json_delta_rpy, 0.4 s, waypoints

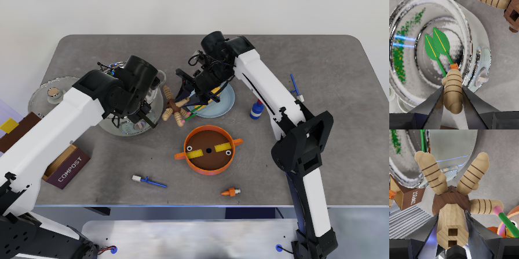R 393 40 178, -13 71 -69, -7 -70 -71, 26. L 360 171 214, 53 17 -83, -54 -69 -48, 19. Camera -3 3 739, 47 0 -88, -2 -100 0

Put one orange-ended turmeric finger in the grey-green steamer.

{"right": {"position": {"x": 2.0, "y": 0.1, "z": 0.8}, "rotation": {"roll": 0.0, "pitch": 1.5, "yaw": -1.0}, "grip": 0.00}, "left": {"position": {"x": 46.4, "y": 36.7, "z": -22.6}, "rotation": {"roll": -11.9, "pitch": 6.7, "yaw": 12.2}, "grip": 0.00}}
